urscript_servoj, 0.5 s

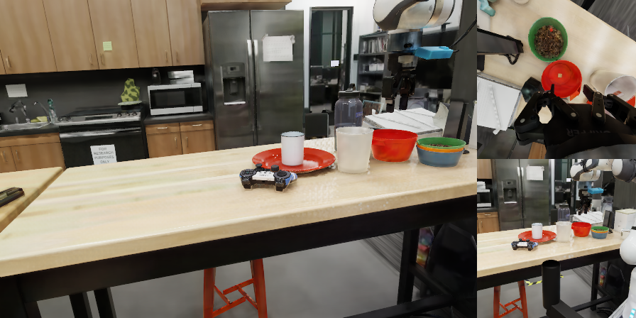R joints -24 6 -6 -97 2 105 -32, 524 -293 157, 2 1 -100, -1 100 1, 72. Camera 29 623 305, 80 -54 -28, -57 -82 -6
servoj([-0.4226, 0.1027, -0.1065, -1.6988, 0.0394, 1.8276, -0.5561])
rq_move(49)

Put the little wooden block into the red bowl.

servoj([-0.4187, 0.1149, -0.1079, -1.6600, 0.0191, 1.7924, -0.5389])
rq_move(0)
